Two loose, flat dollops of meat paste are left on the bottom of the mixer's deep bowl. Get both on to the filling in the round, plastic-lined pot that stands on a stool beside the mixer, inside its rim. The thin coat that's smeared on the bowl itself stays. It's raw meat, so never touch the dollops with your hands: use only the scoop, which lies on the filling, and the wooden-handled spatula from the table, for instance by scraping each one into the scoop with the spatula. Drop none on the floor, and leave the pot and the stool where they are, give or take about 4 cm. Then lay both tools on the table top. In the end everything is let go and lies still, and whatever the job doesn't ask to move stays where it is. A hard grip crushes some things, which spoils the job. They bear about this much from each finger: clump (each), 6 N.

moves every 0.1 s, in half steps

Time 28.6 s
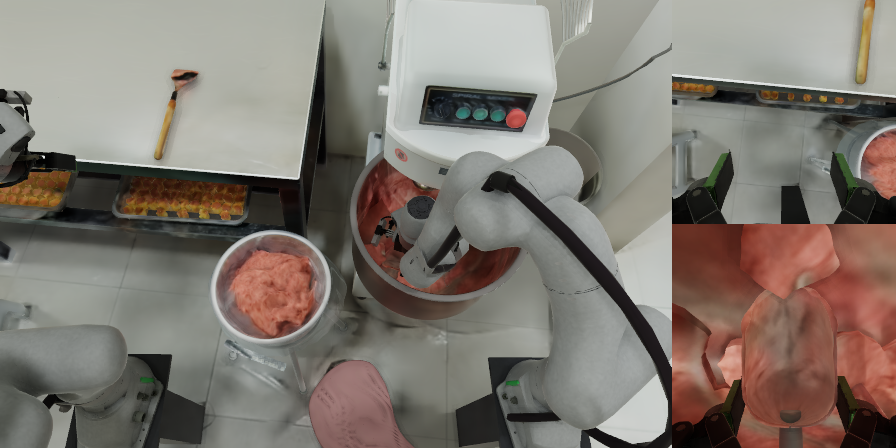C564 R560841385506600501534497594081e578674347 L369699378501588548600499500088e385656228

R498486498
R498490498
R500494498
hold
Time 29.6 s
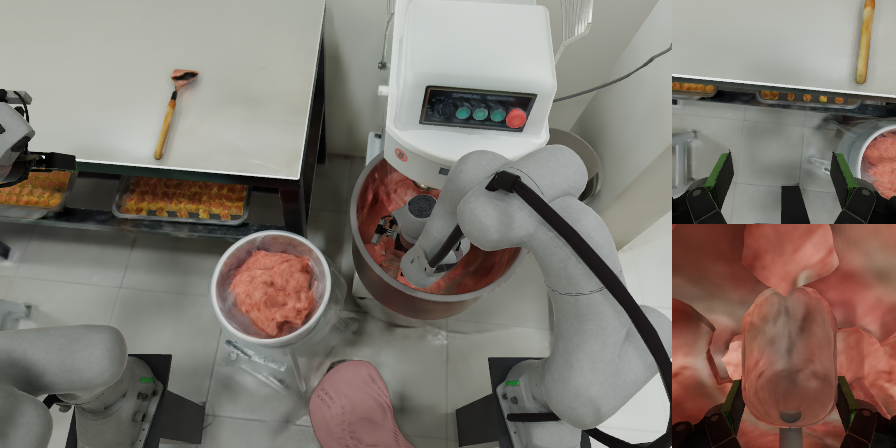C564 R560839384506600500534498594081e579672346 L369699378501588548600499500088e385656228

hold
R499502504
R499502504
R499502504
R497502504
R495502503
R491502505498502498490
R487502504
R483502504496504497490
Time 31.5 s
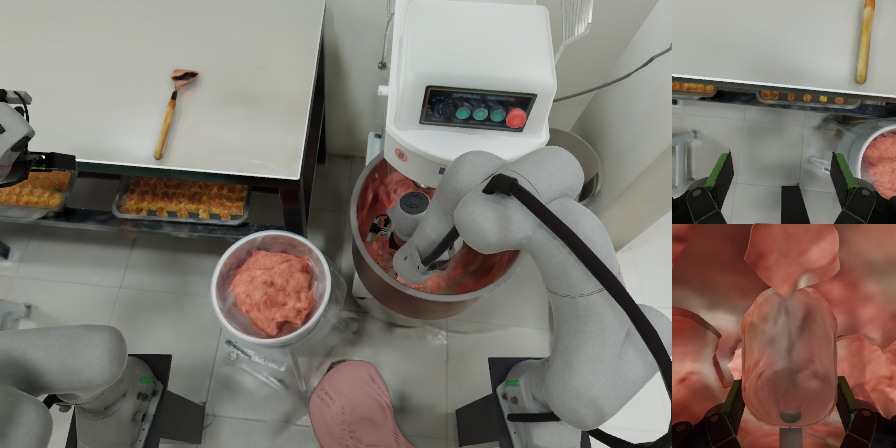C564 R557838384508600498535499594081e577672345 L369699378501588548600499500088e385656228

R496508501
R500508502
R500506502
R502506500
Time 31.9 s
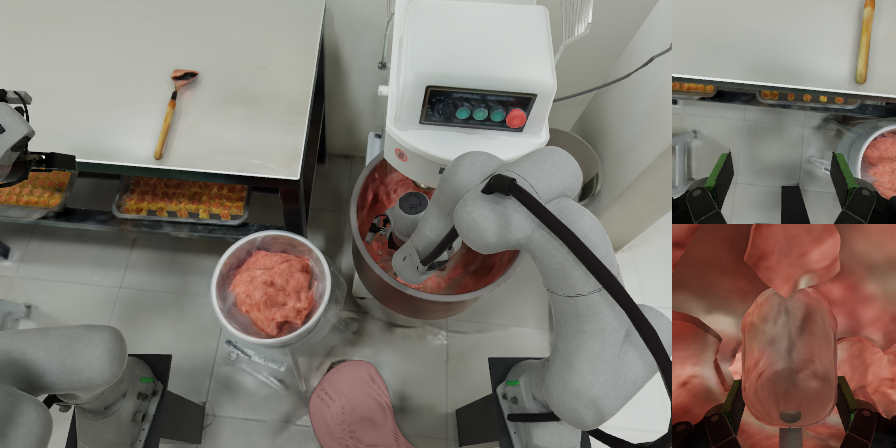C564 R556839384508600498536499593081e577673345 L369699378501588548600499500088e385656228

hold
hold
hold
hold
hold
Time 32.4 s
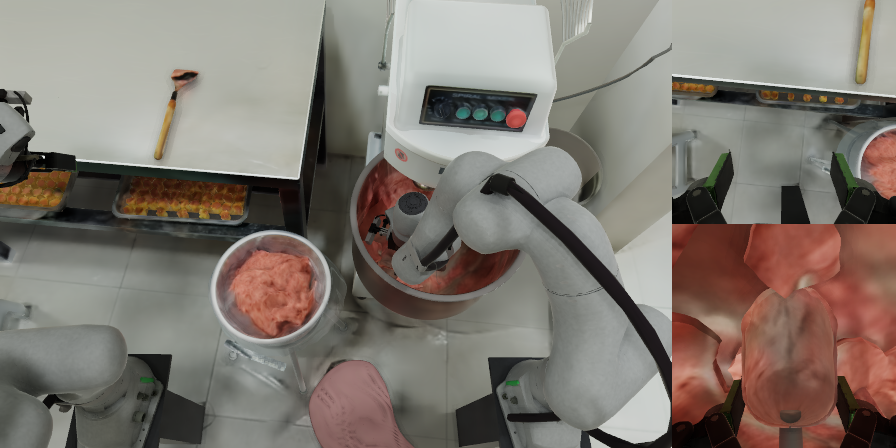C564 R556839384508600498536499593081e577673346 L369699378501588548600499499088e385656228

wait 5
R505496497500500498490
R509494493503500496490
R514484488504508501490
R517472480507514505490
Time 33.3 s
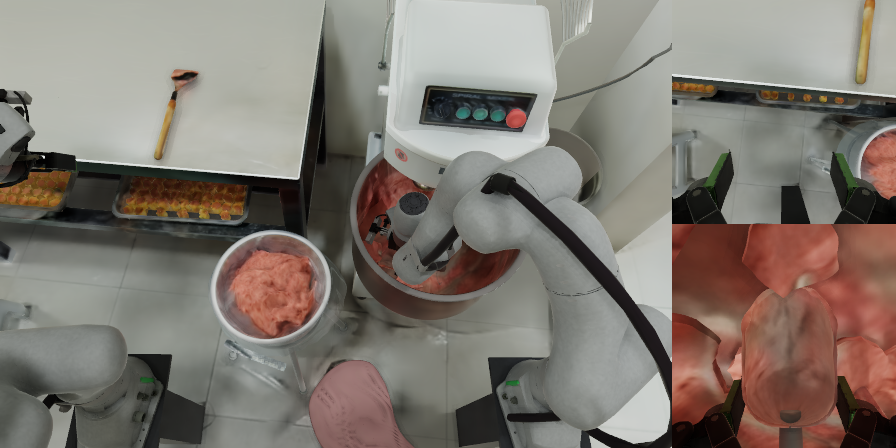C564 R557839384507600499538499593081e578673346 L369699378501588548600499499088e385656228

R507460481510522514490
R497448481509530522490
R473442490508536527490
R454440497505538531490
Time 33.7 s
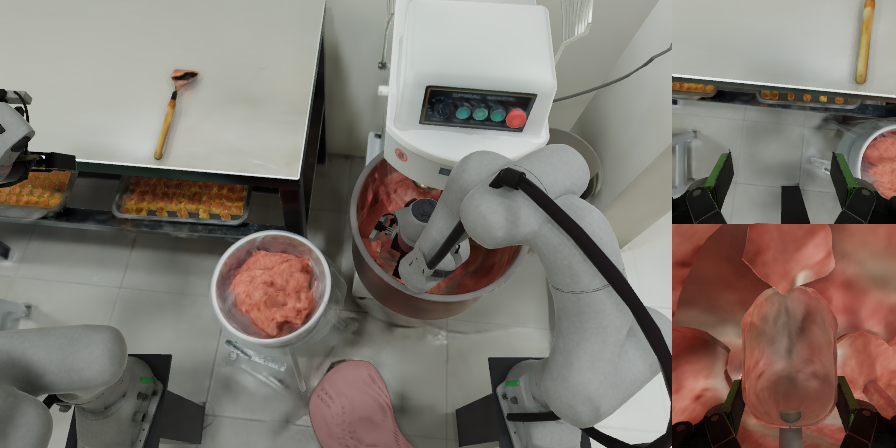C564 R554837383497600503550499587081e581672347 L369699378501588548600499499088e385656228

R441446505505538533490
R432452510505536533490
R433470516503532533490
R438488519503526531490
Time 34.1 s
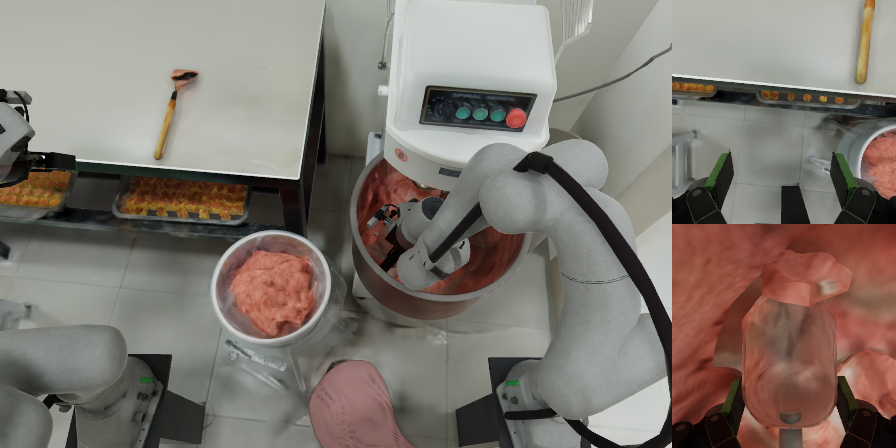C564 R544831386480598508563507577081e589671351 L369699378501588548600499499088e385656228

R455512519500518524490
R471532518497510518490
R485546516495500507490
R493550517496492501490
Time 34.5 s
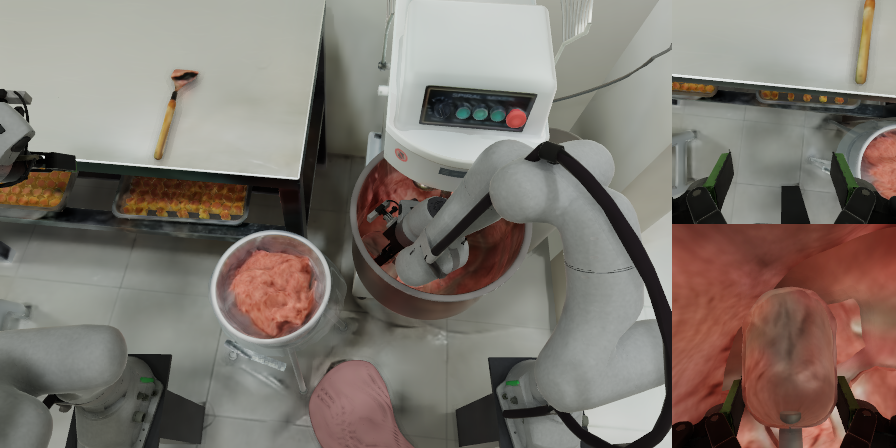C564 R540833389472596509567513573081e594675356 L369699378501588548600499499088e385656228

R498546512495486495490
R503540505493482491490
R511532494492484487490
R520526487490488484490
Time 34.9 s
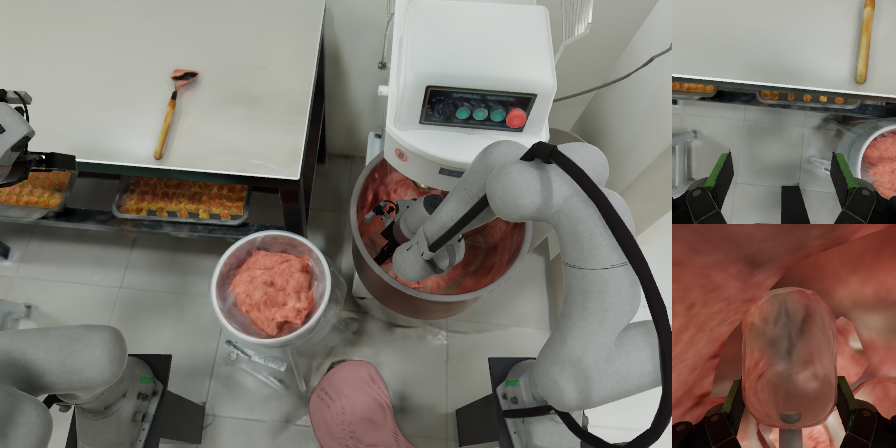C564 R540837390474596505565514575081e594679357 L369699378501588548600499499088e385656228

R525518481492492483490
R526514476492494483490
R526506476495498481490
R528500474495500481490
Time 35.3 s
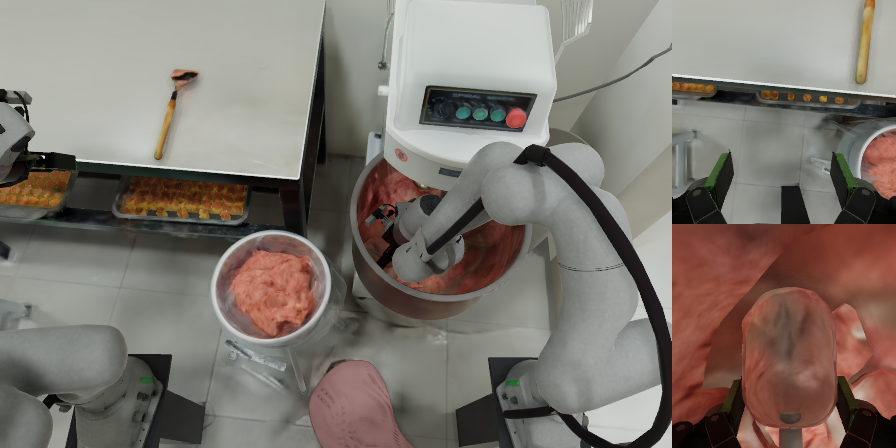C564 R543840388479598502564512576081e591679357 L369699378501588548600499499088e385656228

R530492476497500481490
R534486477497498481490
R542474474497492477490
R551466471498490475490
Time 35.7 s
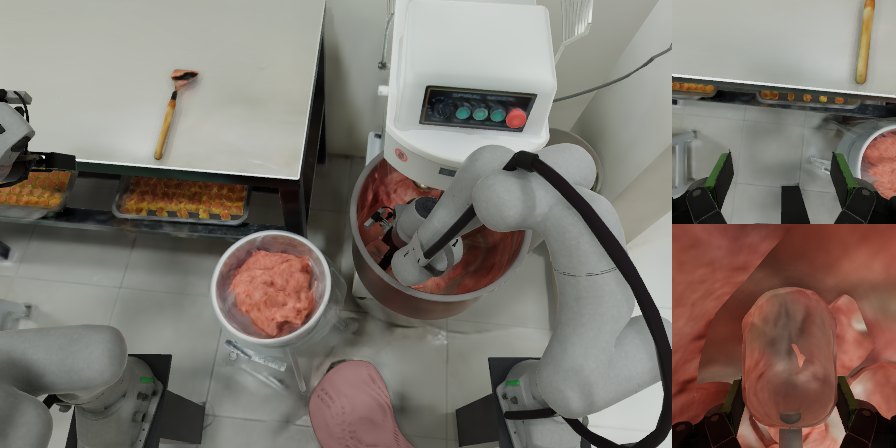C564 R545840386484599502563508577081e587678354 L369699378501588548600499499088e385656228

R560456466499486469490
R564446463497484467490
R570444466494482461490
R567444472492482458490
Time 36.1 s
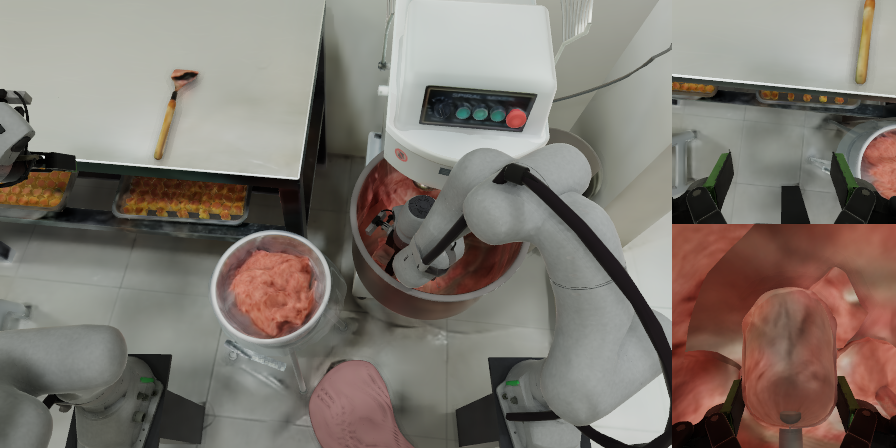C564 R552837383498600500557501582081e581672347 L369699378501588548600499499088e385656228

R554452480493486467490
R547458483493486469490
R545464484494488471490
R546468489494488471490
